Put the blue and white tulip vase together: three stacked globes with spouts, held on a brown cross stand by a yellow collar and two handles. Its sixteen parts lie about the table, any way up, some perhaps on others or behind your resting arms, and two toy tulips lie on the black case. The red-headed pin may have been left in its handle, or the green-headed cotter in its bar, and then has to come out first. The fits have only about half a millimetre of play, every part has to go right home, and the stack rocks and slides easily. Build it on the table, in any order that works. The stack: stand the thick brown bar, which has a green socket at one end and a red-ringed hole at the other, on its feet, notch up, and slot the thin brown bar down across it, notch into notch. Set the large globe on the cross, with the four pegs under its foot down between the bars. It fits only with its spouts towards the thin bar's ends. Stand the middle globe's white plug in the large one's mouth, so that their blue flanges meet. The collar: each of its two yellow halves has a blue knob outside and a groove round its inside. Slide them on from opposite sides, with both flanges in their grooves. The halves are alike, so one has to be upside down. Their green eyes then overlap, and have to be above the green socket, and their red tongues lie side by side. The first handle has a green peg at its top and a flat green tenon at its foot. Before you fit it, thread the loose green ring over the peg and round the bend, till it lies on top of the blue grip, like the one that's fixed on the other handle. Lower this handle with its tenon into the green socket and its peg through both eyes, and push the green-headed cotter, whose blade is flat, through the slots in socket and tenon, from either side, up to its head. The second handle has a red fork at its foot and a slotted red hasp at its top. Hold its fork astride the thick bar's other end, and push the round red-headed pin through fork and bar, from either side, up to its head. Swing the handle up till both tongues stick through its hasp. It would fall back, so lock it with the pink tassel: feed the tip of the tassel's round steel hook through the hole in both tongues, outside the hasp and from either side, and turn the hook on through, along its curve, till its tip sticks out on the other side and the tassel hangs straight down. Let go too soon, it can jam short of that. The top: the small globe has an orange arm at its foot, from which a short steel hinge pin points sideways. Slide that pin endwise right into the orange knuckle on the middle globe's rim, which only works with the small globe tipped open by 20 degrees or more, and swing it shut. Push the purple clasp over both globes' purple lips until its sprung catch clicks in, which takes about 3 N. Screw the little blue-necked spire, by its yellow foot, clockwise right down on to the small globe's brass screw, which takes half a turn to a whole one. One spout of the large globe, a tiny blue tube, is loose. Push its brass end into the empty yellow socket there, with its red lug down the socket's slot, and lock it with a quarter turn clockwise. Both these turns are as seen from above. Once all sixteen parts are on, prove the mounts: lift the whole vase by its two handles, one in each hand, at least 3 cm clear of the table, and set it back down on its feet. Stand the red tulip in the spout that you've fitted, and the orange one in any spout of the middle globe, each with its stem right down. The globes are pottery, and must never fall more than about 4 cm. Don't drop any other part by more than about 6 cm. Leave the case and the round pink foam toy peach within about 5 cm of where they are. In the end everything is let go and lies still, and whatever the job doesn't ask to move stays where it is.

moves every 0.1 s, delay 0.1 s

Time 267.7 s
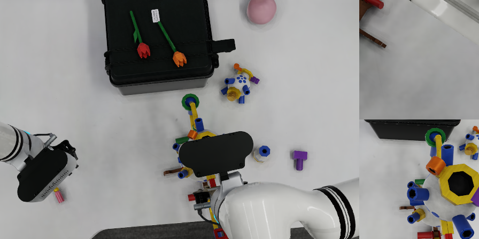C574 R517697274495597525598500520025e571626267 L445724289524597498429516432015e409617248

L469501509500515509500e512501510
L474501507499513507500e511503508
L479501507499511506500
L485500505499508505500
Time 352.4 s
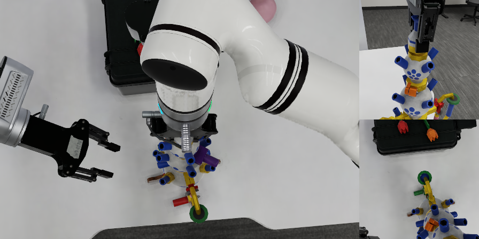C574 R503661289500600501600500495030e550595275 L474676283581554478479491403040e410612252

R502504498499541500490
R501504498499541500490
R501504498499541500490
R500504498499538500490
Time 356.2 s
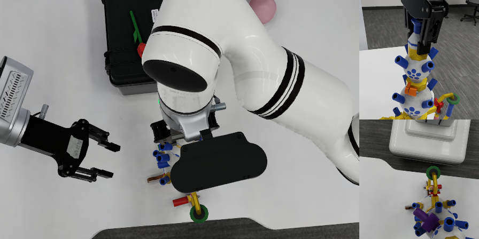C574 R503662289500600501403501477030e548600274 L474676283581554478479491403040e410612252

Re503496501
hold
hold
hold
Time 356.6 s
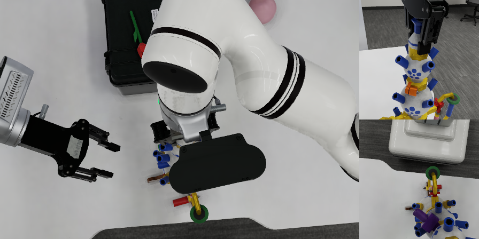C574 R503662289501600501402501478030e549599274 L474676283581554478479491403040e410612252

R500501500500508500490
R500501500501515500490
R500501499501516500490
R500501499500515501490
R500501500500508501490
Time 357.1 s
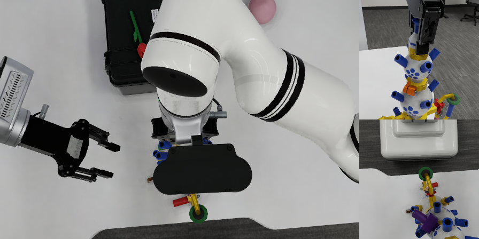C574 R503662289501600502400501498030e549599274 L474676283581554478479491403040e410612252

Re502496501
Re501495501
hold
hold
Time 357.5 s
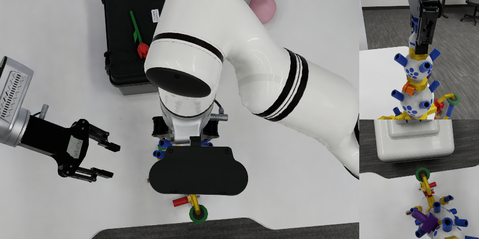C574 R503662289500600502400500502030e549599274 L474676283581554478479491403040e410612252

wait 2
R500500500
R500500500500500500514
R500500500500500500512
R500500500500500500510
hold
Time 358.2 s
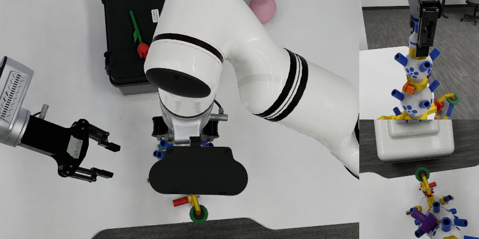C574 R503663289500600503400500502039e549599274 L474676283581554478479491403040e410612252

hold
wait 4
R500493500
R500487500
R500480500
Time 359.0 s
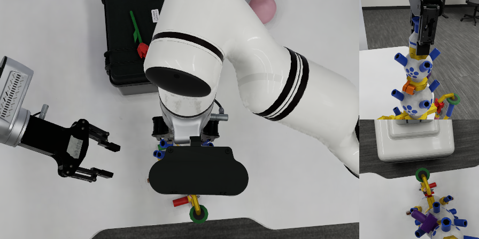C574 R503662289500600502400500502040e549598274 L474676283581554478479491403040e410612252

R500477500e501477502
R500485501e502482501
R498492503
hold
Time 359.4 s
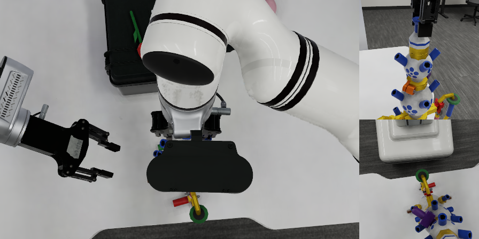C574 R503655289501600502400501502040e549592275 L474676283581554478479491403040e410612252

hold
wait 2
R499490500 L501507505501498502500
R498479500 L501514509501496503500
R505473510502497502500 L501524514501493504500
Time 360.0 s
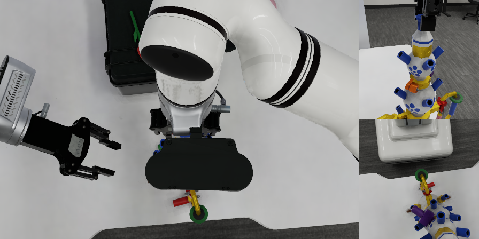C574 R503652289500600502400500502040e550590275 L475677284581555480481492402040e410612252

R512473519503495504500 L503530517501491505500
R526490531504494505500 L504536520502488506500
R534506538505492507500e550505507 L504540523502487507500
R539517540506492507500e557514505 L503542524502487507500
